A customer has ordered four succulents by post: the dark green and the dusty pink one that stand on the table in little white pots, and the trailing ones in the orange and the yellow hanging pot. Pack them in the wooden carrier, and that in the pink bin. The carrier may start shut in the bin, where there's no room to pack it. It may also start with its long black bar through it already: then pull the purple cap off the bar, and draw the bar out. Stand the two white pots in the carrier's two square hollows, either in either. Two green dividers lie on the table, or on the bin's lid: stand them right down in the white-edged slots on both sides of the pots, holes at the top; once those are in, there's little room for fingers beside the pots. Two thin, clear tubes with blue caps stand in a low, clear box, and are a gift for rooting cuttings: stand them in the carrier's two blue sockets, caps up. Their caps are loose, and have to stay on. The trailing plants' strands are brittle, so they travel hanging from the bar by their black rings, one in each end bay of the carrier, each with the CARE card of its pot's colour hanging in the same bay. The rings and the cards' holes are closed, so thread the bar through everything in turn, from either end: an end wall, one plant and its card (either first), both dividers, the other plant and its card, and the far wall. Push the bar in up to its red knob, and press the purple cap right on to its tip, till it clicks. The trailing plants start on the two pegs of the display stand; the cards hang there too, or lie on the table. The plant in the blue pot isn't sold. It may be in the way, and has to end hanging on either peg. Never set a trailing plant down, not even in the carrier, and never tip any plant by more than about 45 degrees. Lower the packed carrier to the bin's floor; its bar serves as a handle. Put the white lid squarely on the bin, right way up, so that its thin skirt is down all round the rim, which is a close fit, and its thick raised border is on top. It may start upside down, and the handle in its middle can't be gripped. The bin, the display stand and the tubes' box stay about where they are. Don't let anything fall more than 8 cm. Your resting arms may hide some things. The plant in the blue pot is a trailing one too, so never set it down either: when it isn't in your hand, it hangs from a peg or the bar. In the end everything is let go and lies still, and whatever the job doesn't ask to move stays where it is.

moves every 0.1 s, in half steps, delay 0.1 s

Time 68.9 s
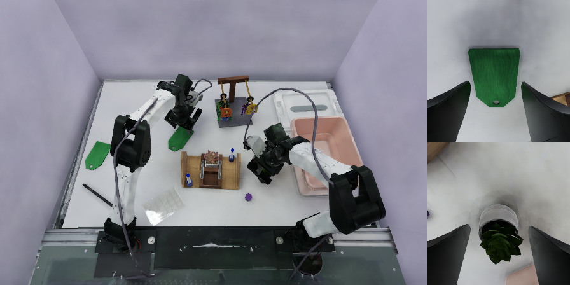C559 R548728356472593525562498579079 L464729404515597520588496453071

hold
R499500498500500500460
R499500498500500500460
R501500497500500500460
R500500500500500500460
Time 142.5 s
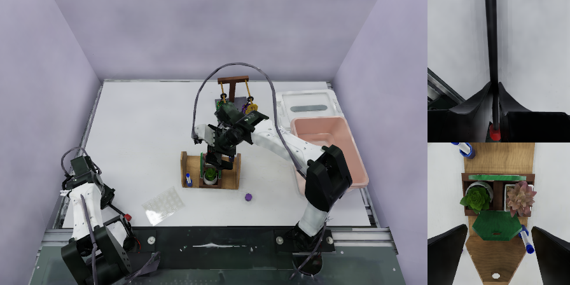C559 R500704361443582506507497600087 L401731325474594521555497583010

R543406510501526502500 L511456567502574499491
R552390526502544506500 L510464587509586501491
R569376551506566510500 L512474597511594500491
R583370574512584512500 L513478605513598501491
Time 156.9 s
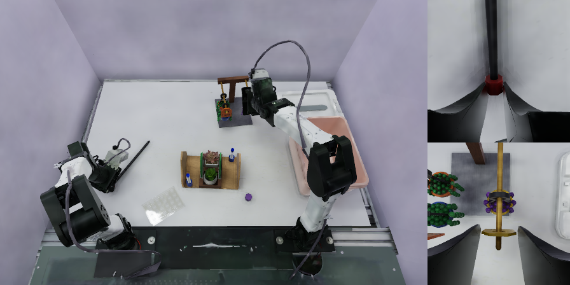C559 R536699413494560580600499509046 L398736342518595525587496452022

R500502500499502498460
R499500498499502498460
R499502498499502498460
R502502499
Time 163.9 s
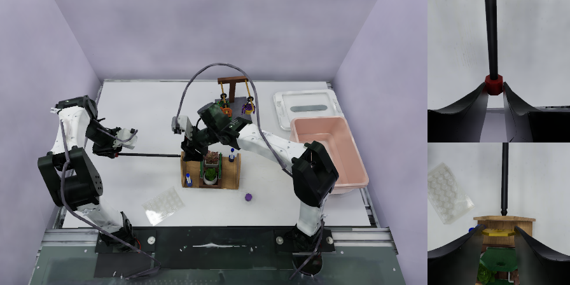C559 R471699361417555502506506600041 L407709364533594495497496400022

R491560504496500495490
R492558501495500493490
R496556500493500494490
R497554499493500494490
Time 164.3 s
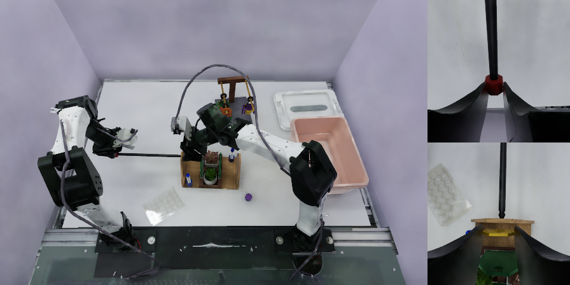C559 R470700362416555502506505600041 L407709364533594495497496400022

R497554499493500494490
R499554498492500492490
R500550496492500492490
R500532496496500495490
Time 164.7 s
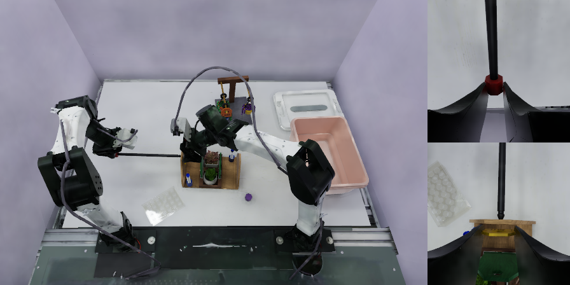C559 R470704362417556502507507600041 L407709364533594495497496400022

R499510498
R496492502
R497490503
R499492503
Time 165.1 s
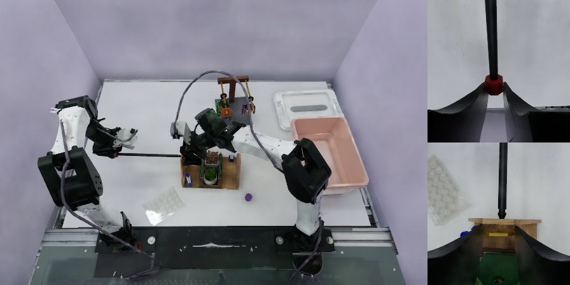C559 R470707361418558500506508599041 L407709364533594495497496400022

R501492502
R500494500
R500494500
R500494500
R500494500
R500494500
R500494500
R500494500
R500494500
R500494500
R500494500
R500494500
R500494500
R500494500
R500494500 L496500500
R500494500 L489500500
R500494500 L487500501
R500494500 L490500502
L492500501
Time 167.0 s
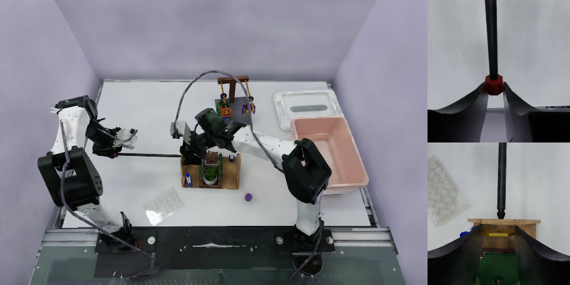C559 R470707361418557501507508599041 L406709364533594495497496400022

L494500500
L494500500
L494500500
L494500500
L496500502
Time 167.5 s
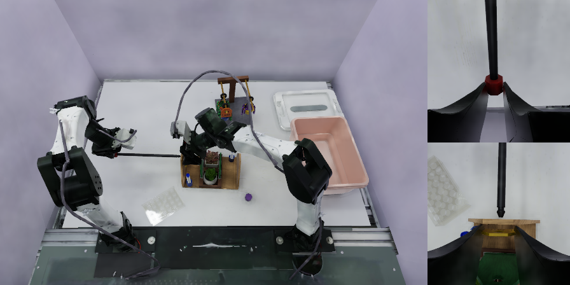C559 R470707361418557501507508599041 L406709364533594495497496400022

hold
hold
hold
hold
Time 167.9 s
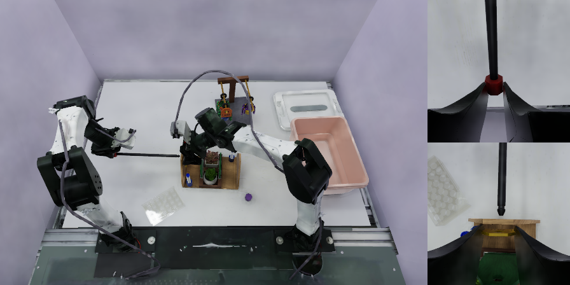C559 R470707361418557501507508599041 L406709364533594496496497400022

hold
L506500498499502503490
L513500499
L517500499
L514500498
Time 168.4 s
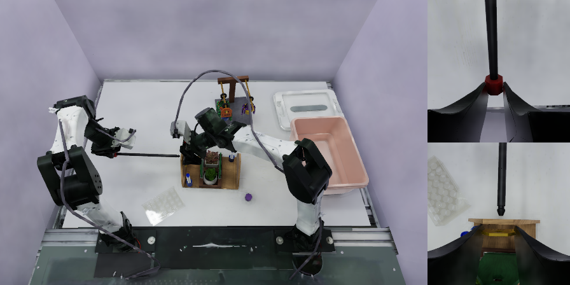C559 R470706361418557501507508599041 L406709364533594495496496400022

L510500498
L505500496
L503500497
L503500497
L503500497
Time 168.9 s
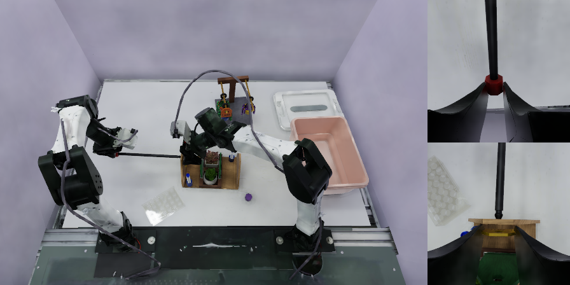C559 R470706361418557501507508599041 L407709364533594494495496400022

L503500497
hold
hold
hold
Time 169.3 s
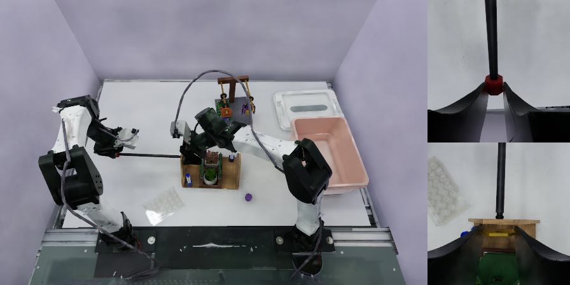C559 R470706361418557501507508599041 L408710363533594494496495400022

hold
hold
hold
hold
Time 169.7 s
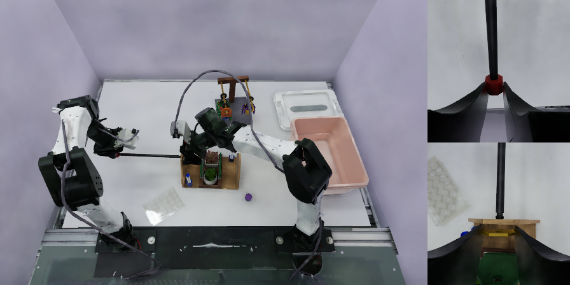C559 R470706361418557501507508599041 L408709364532594495496496400022

hold
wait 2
L506502498
L512502497499498498490
L514500498
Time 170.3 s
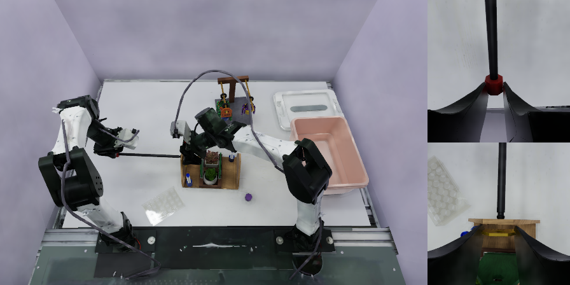C559 R470706361418557501507508599041 L408710363532594494496496400022

L517498499
L518498501
L517498499
L518498501
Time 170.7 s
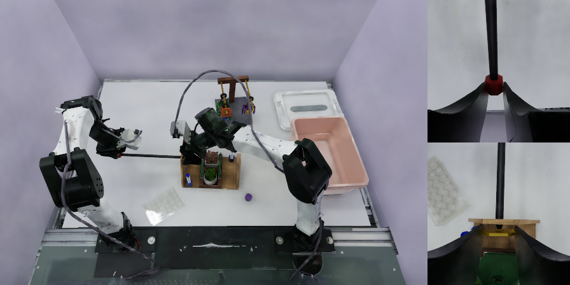C559 R470706361418557501507508599041 L410710363532595494496495400022

L520500500
L518500501
L520500500499500498490
L520500502
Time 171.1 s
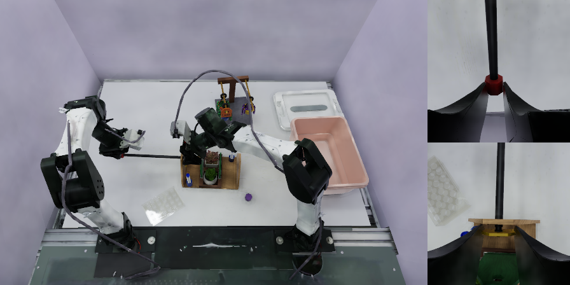C559 R470706361418557501507508599041 L412710363532595494496495400022

L518500501
L513500501
L506500500
L504498500
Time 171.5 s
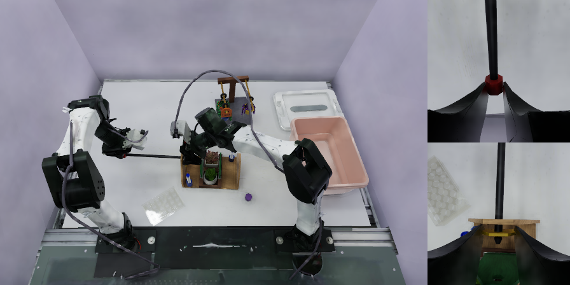C559 R470706361418557501507508599041 L414710363532595494495495400022

L504500500
L504498500
L504498500
L503500501
hold
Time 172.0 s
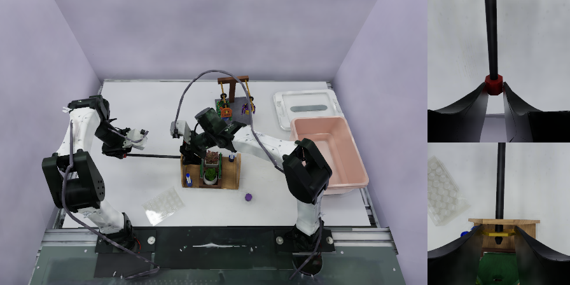C559 R470706361418557501507508599041 L414710363532595494496495400022

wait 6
R500502500500500500514
R500502500500500500513
R500500500500500500512
hold
hold
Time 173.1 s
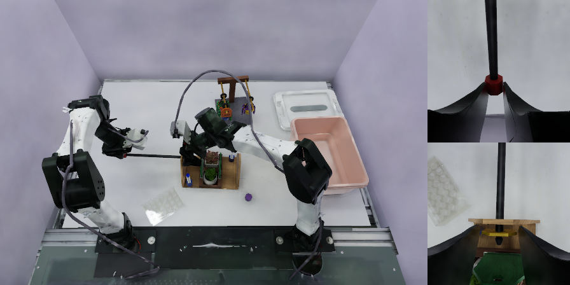C559 R470706361418557501507508599053 L414710363532595494496495400022

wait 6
R504468498 L496500500
R507434497 L489500500
R508418494 L486500502
R512416493 L483500501
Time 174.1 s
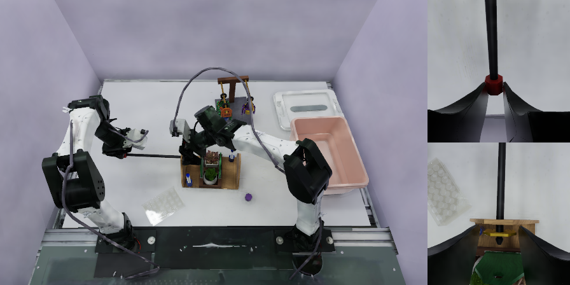C559 R469701362418557501507507599053 L414710363532594494496495400022

R526424494497506497500 L485500500
R534434499495510493500 L487500501
R549420519494522492500 L492500501
R562402535494534492500 L494500500
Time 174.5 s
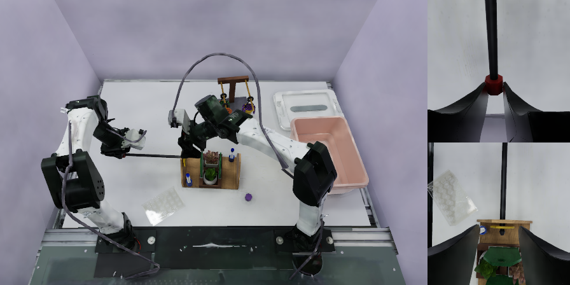C559 R470690361417556502507507600053 L413710363533594495496496400022

R593404574496558491500 L492500501
R622418601499578492500 L494500500
R643464614495590489500 L494500500
R649498620493594488500 L494500500
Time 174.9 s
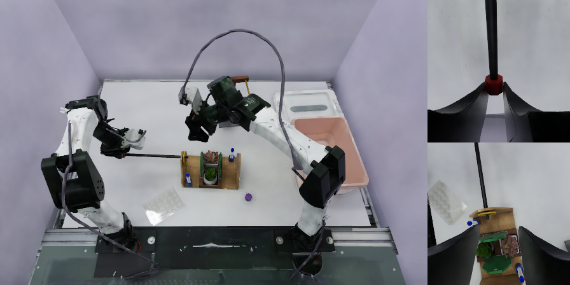C559 R484673374422557527536505593053 L413710364533594495496496400022

R648514622492596486500 L496500500
R650522622490596487500
R649534620488598486500
R651542619487598484500
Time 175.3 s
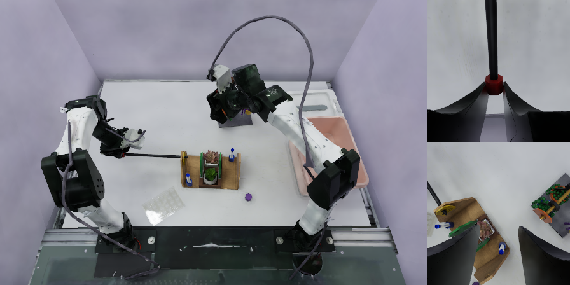C559 R505672391443561556572504569053 L413710364533594494495496400022

R648544621489596485500
R646550621490594487500
R630572610493584488500
R616586601496574491500
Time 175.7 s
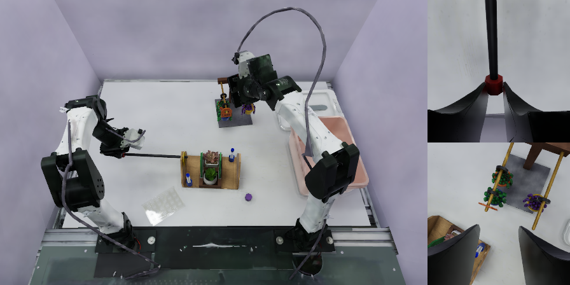C559 R522675405470564570593502538053 L413710364533594494495496400022

R581590575497554493500
R551592555498538494500
R531576533496524495500
R520556522496516495500
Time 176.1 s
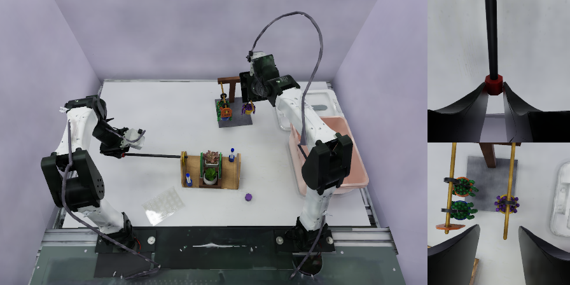C559 R533686414489567574599500514053 L413710364533594494495495400022

R517536521498512496500
R518530516500512496500
R518530516498510496500
R517530515498510496500
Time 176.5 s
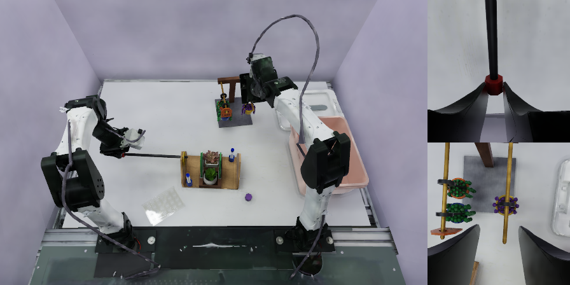C559 R533686415490566574599500513053 L413709364533594494495495400022

R515532511497508497500
R513526505497506497500
R507514501
hold
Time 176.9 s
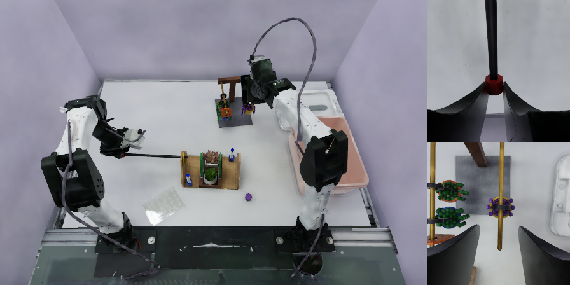C559 R535691416495568573600499509053 L413709364533594494495495400022

R498494501
R497496499
R499496498
hold
hold
R499496498
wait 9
R498508512
R497516523
R497516523
R495524530
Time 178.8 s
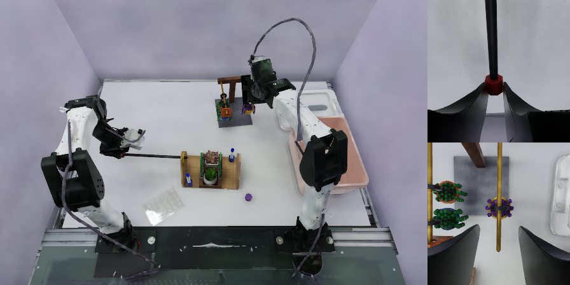C559 R536691417495568574600499508053 L413709363533594494495495400022

R494524533
R492520534
R493512531
R492508527
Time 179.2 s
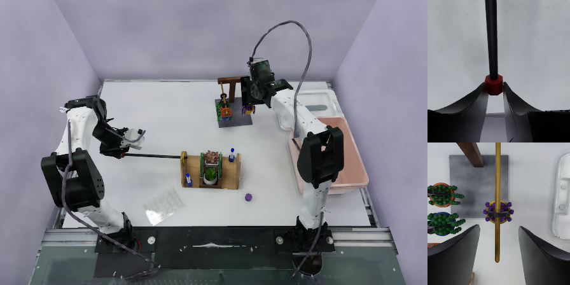C559 R536695419496569572600498508053 L413709363533594494495495400022

R492508527
R492510527
R494514528503498501500
R496516526
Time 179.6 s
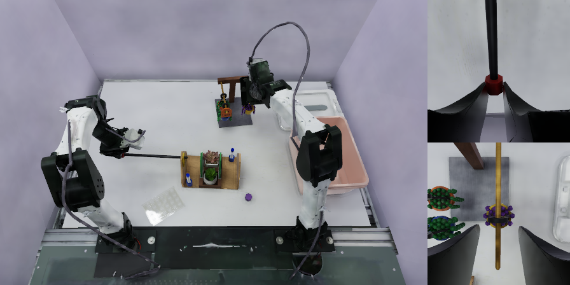C559 R535697421495568573600499508053 L413709363533594494495495400022

R495510524
R495504519
R494500518
R494498518
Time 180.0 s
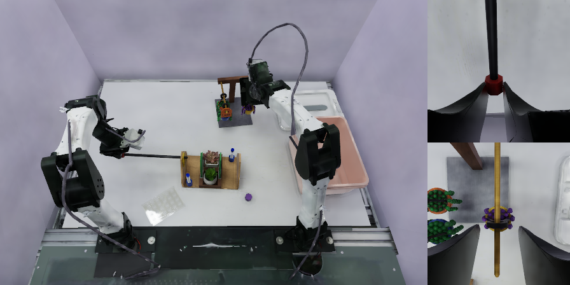C559 R535699422496569572600499507053 L413709363533594494495495400022

R494498518
R494500518
R495500515
R499502507
hold
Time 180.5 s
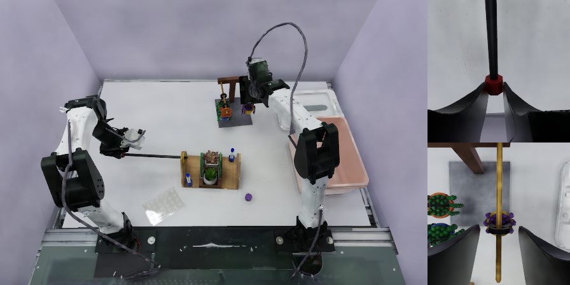C559 R535699423495568573600499508053 L413709363533594494495495400022

hold
hold
hold
hold
R500500500499500498460
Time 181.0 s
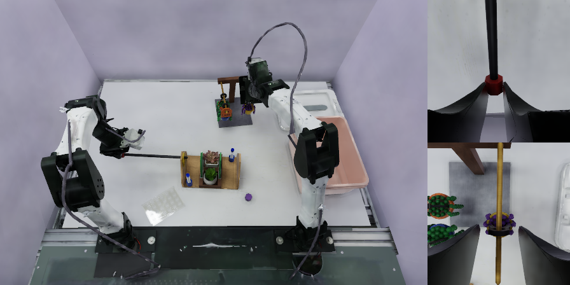C559 R535699424494568573600499509053 L413710363533594494495495400022

R500500500499500498460
R500500500499500498460
R501504497499500498475
R501504497497500499475
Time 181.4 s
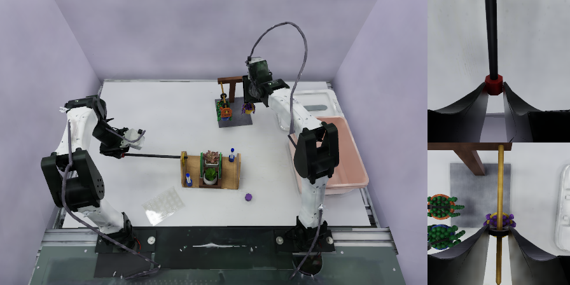C559 R534698424494567574600499509026 L413710363533594494495495400022

R501502497499500498475
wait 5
R498488486503500501490
R496476474505500502490
R498478449
R505478429
R507478413
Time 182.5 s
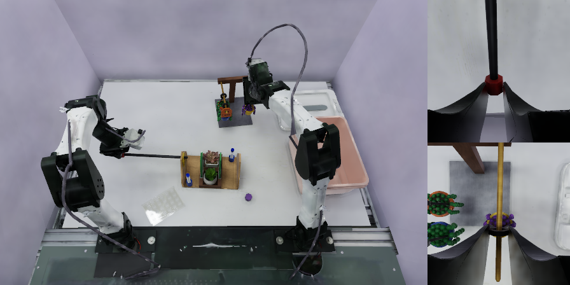C559 R535698420494567574600499509026 L413710364533594494495495400022

R509478412
R510480414503504503490
R510484414503506503490
R494462422501506502490
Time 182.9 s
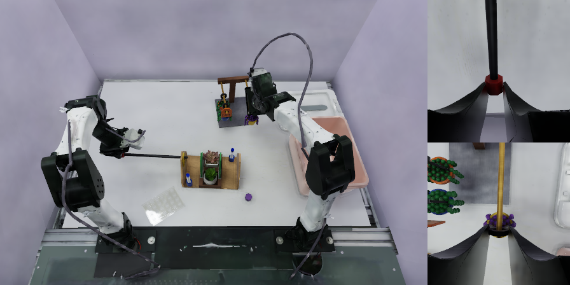C559 R537698406494569573599497511026 L413710364533594494495495400022

R479440433499506503490
R429434445501498502490
R392436449502488504490
R366450449504480505490
